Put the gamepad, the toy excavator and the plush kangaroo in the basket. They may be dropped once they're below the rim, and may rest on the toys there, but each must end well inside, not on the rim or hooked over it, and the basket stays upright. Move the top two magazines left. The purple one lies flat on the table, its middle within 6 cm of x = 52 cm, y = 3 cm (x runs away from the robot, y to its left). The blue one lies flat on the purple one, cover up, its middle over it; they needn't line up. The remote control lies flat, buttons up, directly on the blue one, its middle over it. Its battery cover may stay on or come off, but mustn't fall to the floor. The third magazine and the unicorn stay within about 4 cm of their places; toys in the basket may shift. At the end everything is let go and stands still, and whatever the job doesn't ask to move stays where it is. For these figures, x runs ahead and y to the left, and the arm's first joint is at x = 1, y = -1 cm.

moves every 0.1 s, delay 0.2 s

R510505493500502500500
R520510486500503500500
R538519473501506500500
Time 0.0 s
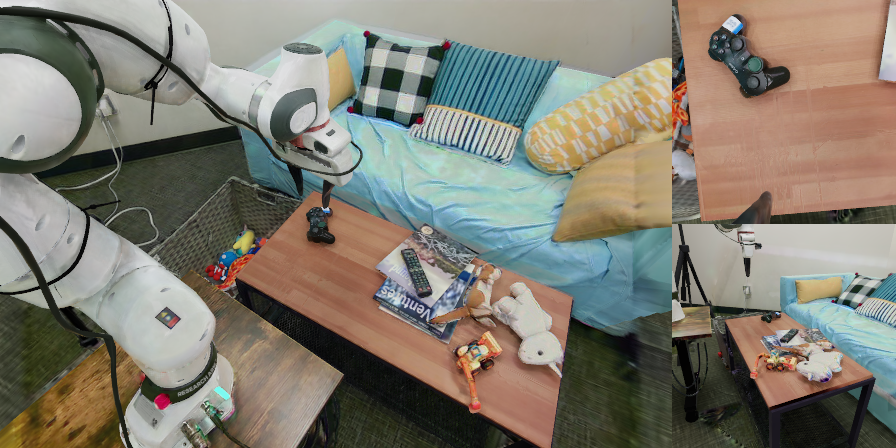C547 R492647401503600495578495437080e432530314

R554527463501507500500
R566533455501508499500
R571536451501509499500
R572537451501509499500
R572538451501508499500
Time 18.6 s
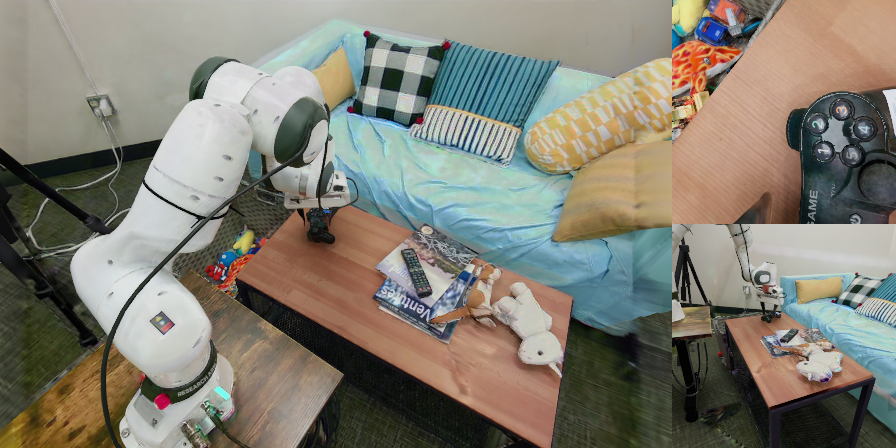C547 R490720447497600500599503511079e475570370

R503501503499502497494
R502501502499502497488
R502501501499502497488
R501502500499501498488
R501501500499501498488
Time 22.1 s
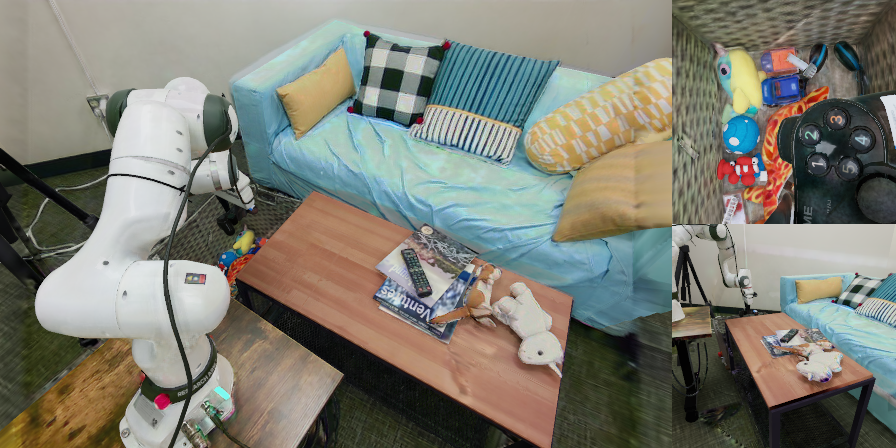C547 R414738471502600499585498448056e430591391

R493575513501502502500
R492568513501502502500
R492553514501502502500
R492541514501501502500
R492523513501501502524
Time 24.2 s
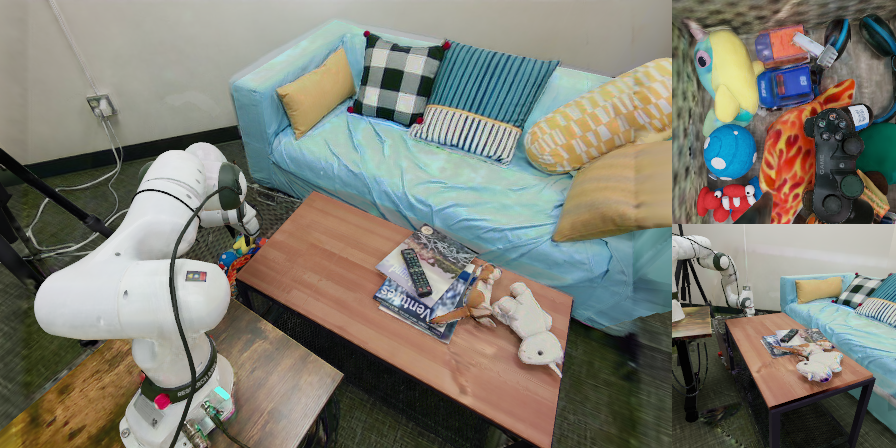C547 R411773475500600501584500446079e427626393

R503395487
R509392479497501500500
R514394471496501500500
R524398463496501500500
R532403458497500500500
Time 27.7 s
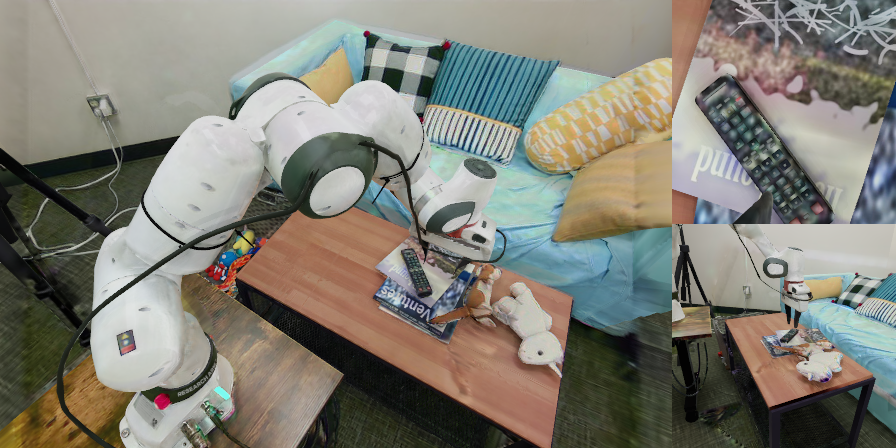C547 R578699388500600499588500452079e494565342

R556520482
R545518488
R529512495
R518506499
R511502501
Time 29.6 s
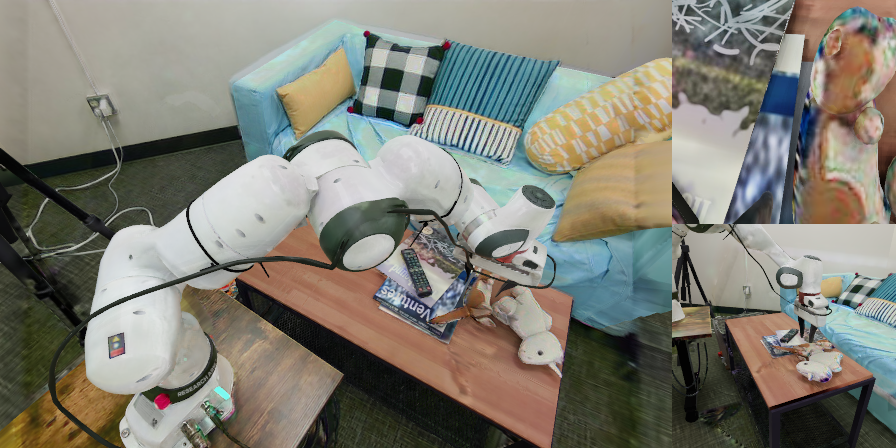C547 R603706378500600500588500452079e506584338

R508504516
R513508523500498500500
R516513528499497500500
R513524523
R510534516
R507536508
R506533502
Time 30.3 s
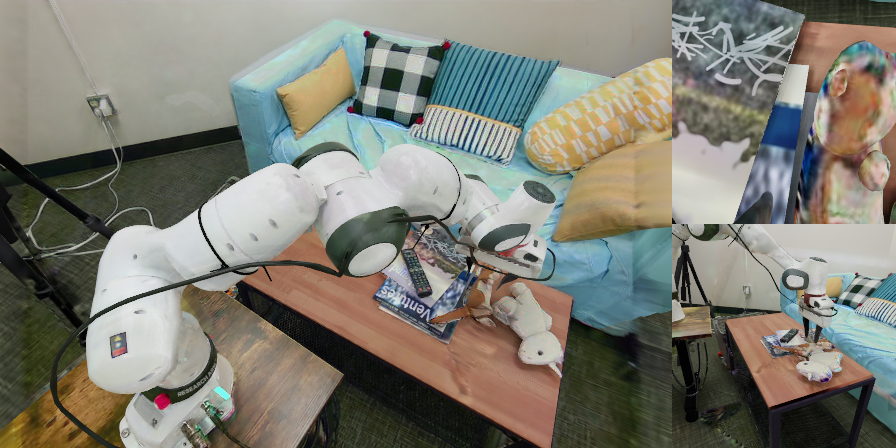C547 R606708385499600502589501454079e508591341

R507526500
R507520501
R506512501
R505506502
R505502502498499498494
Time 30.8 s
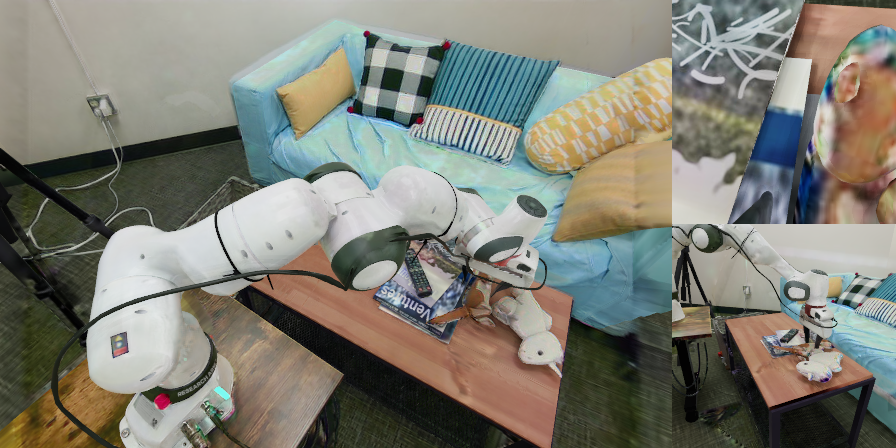C547 R606719386498600501589502454079e510601342

R505500502498499498494
R503500502498499498488
R502501501498499499488
R501502501498499499488
R501502500499500499488
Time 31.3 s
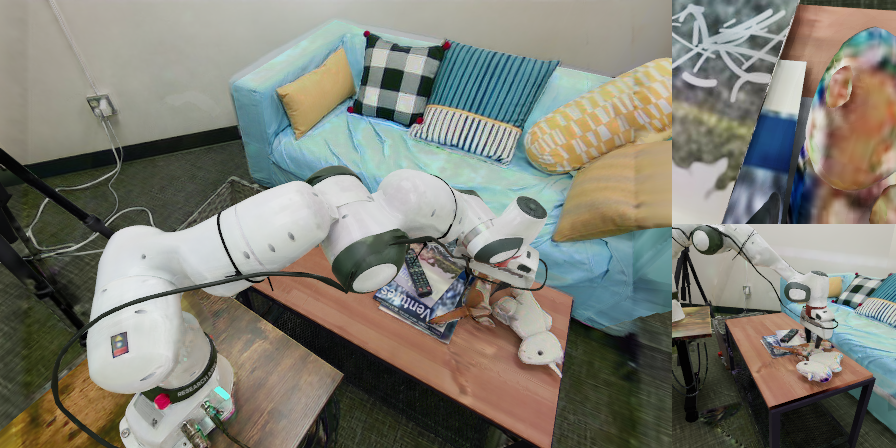C547 R607720386499600501589501455067e510603342

R500502500499500500488
R499501500500501500488
R499501500500501500494
R499501499500501500494
R499501499500501500494
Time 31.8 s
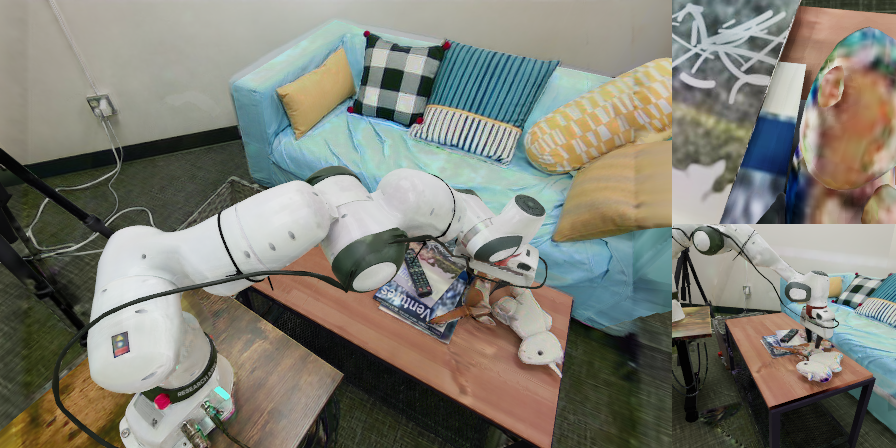C547 R607720386500600500590500456062e510603343

R499501499500501500504
hold
hold
hold
hold
hold
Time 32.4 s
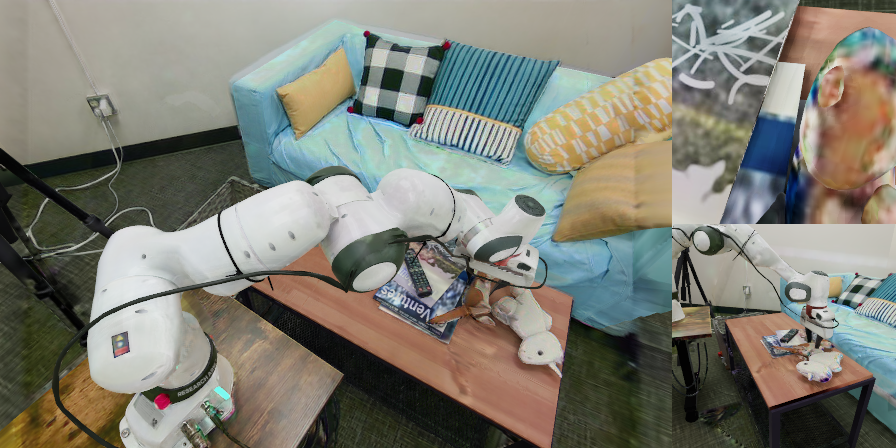C547 R607720386500600500589500455062e509602343

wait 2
R499488500
R499476500
R490457504
R480440508
R456444519
R434455528500499501500
R415471534
R406481535500498501500
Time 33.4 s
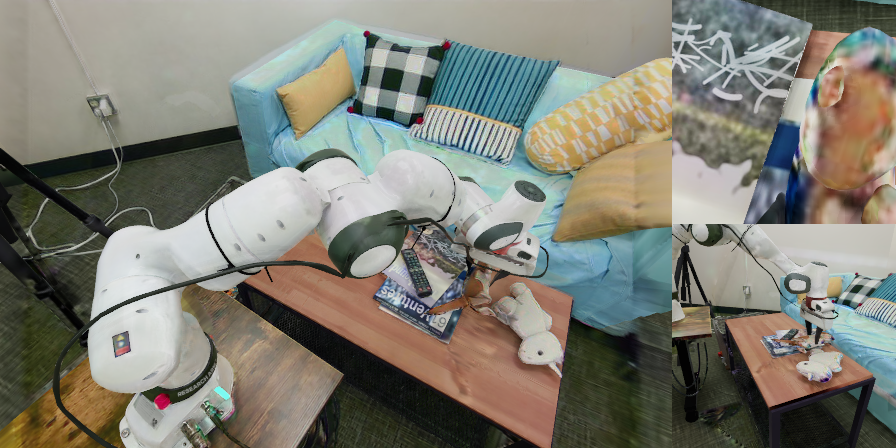C547 R604710390501600500589499455062e507593344

R404485532
R405484530
R408483528500498500500
R410481528
R413481529
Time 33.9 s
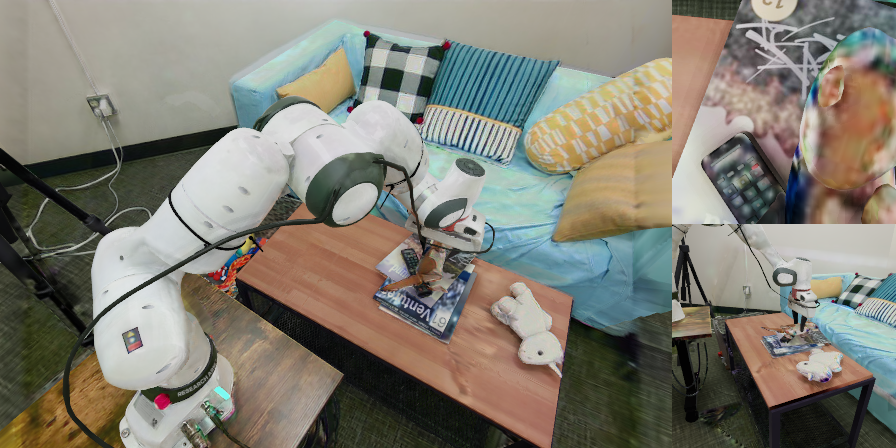C547 R576709404499600500590500456062e498576350

R415481529
R416482530500498499500
R417482531
R418483532
R419483532
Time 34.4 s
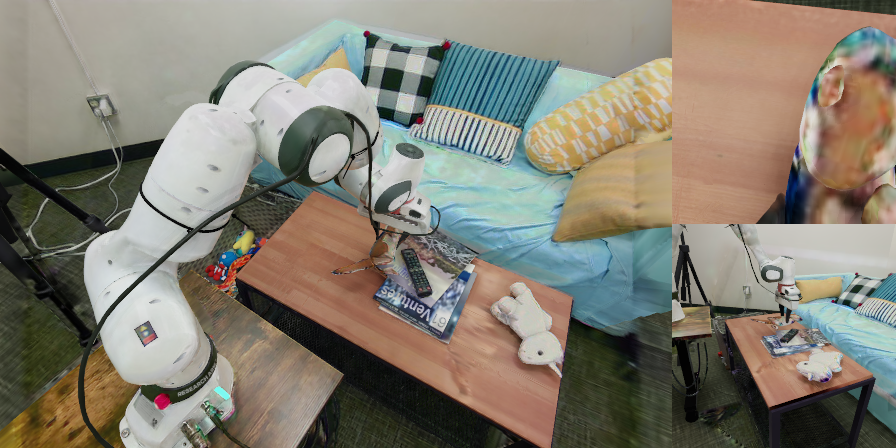C547 R541708419498600499591501458062e484565356

R421484532501498498500
R422485533501498498500
R422485533
R423485534
R423485535501498498500
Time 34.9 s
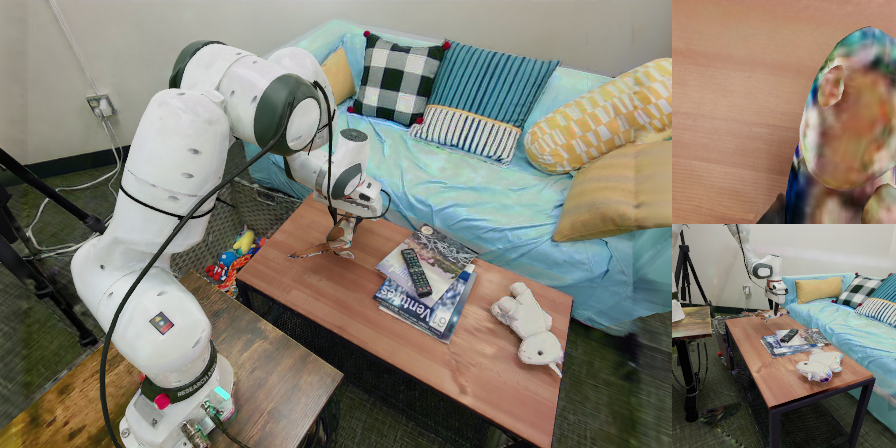C547 R512708432498600499591501459062e473560362

R424486536
R424486537
R424487537
R426488538501498499500
R427488541
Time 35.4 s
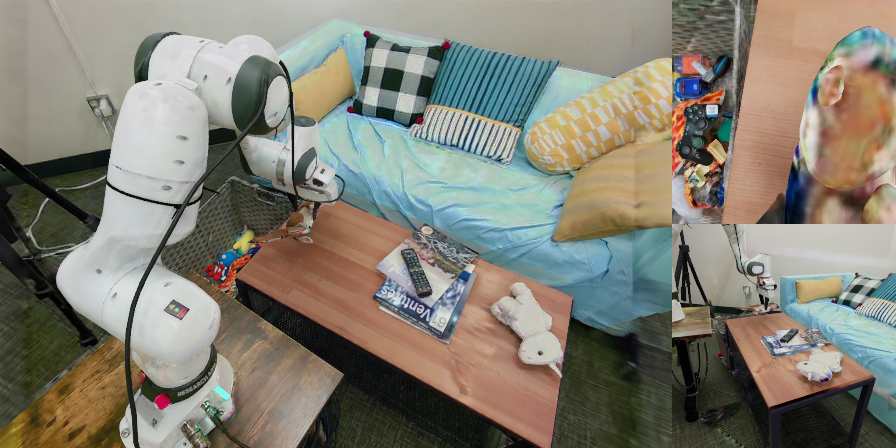C547 R481707445499600499592501461062e461559369

R428490543
R427493544
R427499544499499499500
R428505544
R432518543499498499500
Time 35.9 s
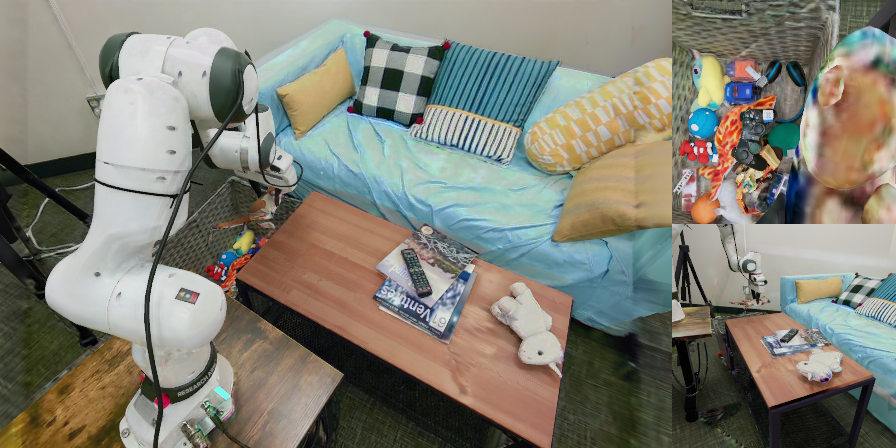C547 R447705460499600501592501462062e447561375

R436529543
R446546539
R455559536
R468571530
R478578527
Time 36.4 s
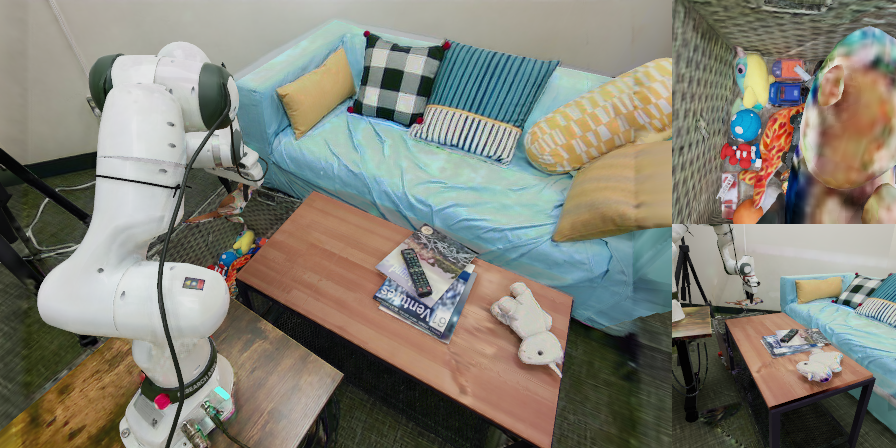C547 R420714471499600500593501463062e435573384

R489581524
R495582522
R499582521
R499581520
R499574521503499499500
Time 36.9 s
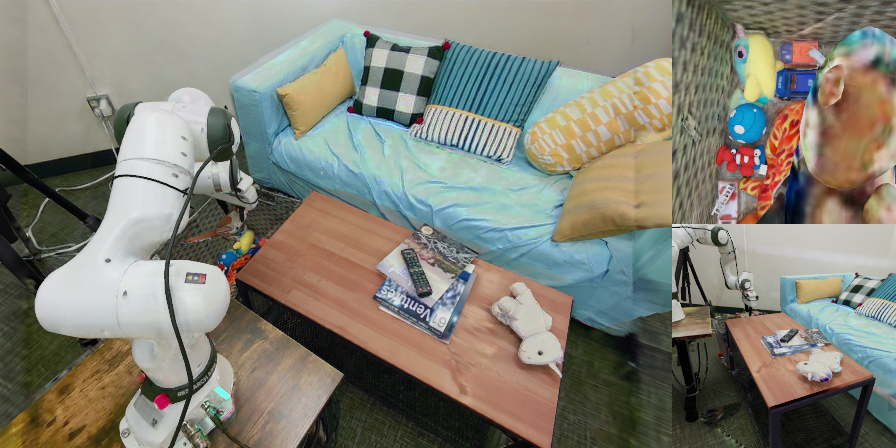C547 R413744473500600497593499463062e430598393

R498568521503499499500
R497553521504498500500
R498540521503498500500
R499522519503498500518
R499508518502498500518
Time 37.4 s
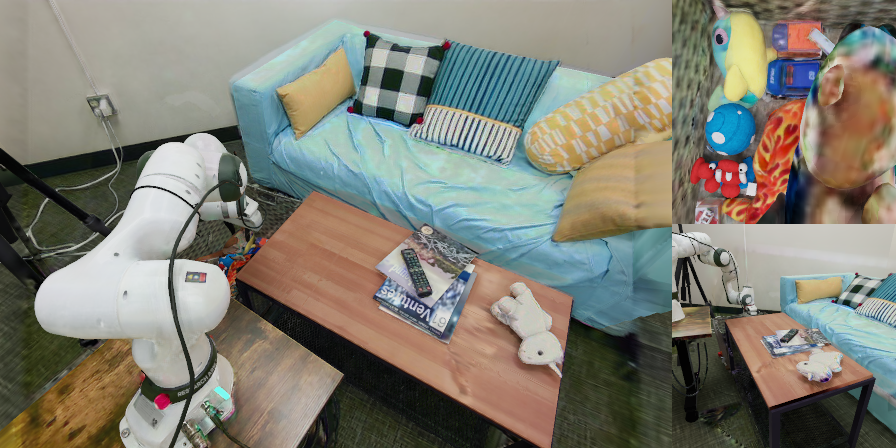C547 R413771474500600498593499463062e428623394

R500498516501498500511
R500494513
R500493510
R500494508
R499496505
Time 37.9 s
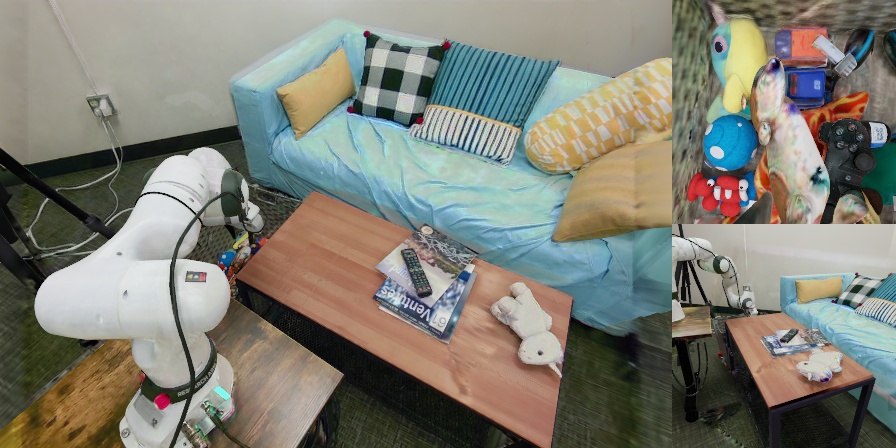C547 R413775477500600501593500462079e428632392

R499498503
hold
hold
hold
hold
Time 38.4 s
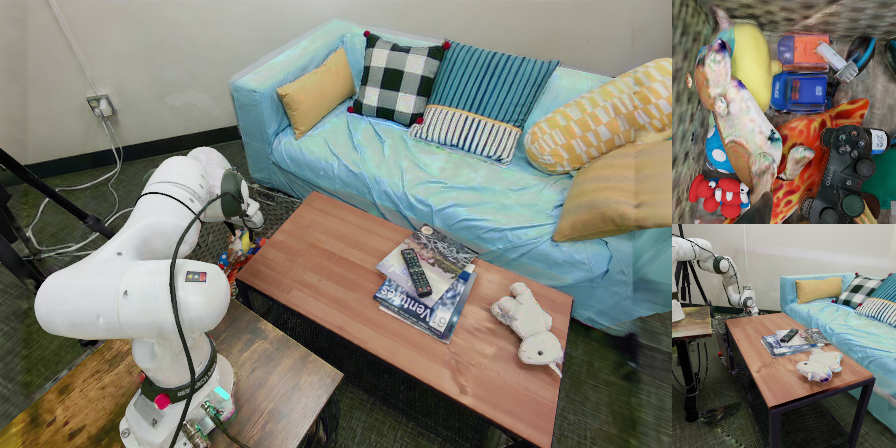C547 R413774479500600500593500464079e428632392

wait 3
R501486500
R501473500
R501448499
R501426497
R502408493
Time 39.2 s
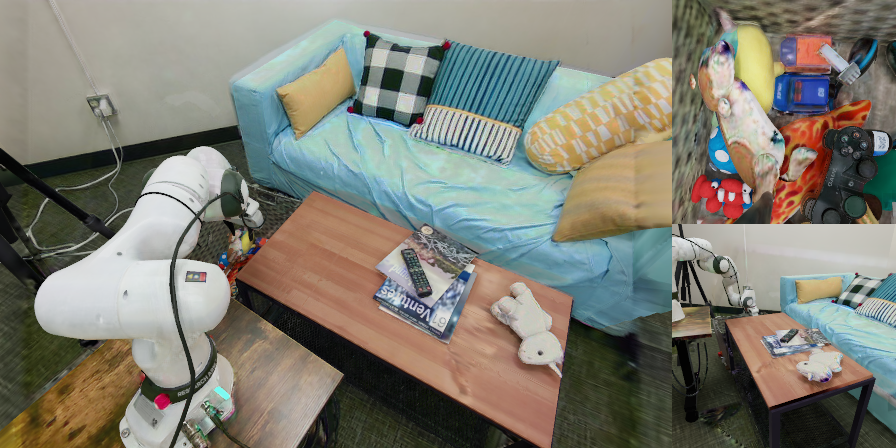C547 R412773479500600500593500464079e428632392

R503398488
R507395480
R511396473497502500500
R521400465497503500500
R529404461497503500500
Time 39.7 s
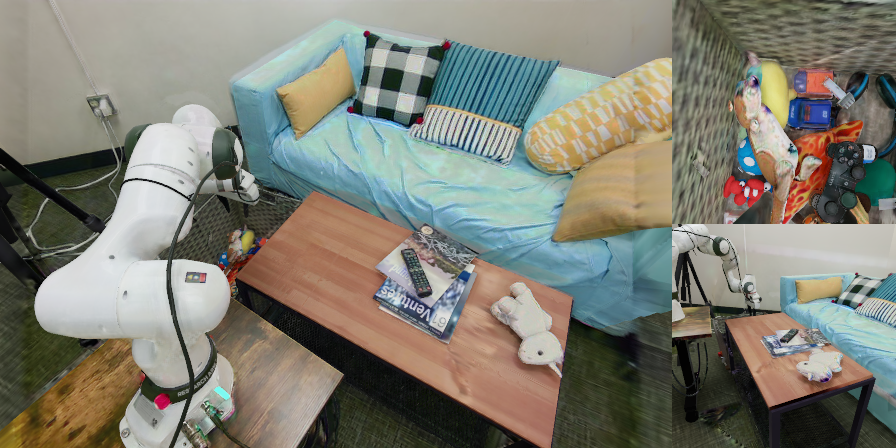C547 R412743485500600503594502465079e429605394

R543413455497504501500
R553420450497505501500
R565435446498506502500
R571446443499506503500
R575461441500506504500
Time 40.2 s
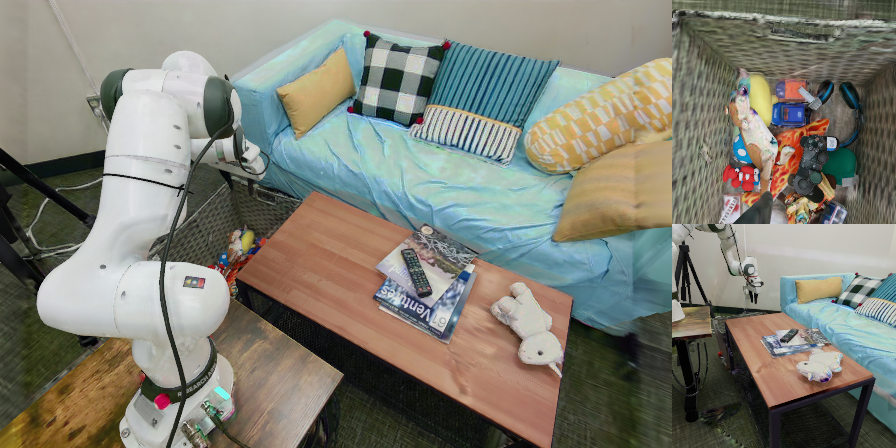C547 R425711480500600503593501462079e436576386

R576472442501507504500
R577482445502507504500
R576489447503507504500
R575492450503507503500
R574493452503507503500
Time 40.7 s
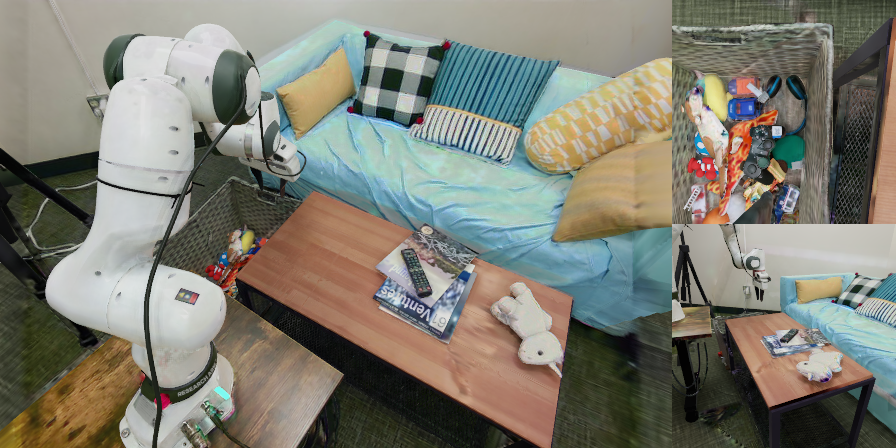C547 R456700464498600501590503456079e450560374

R574492455504507503500
R574491457504507503500
R575491457504508503500
R575492458504508503500
R574492458504508503500
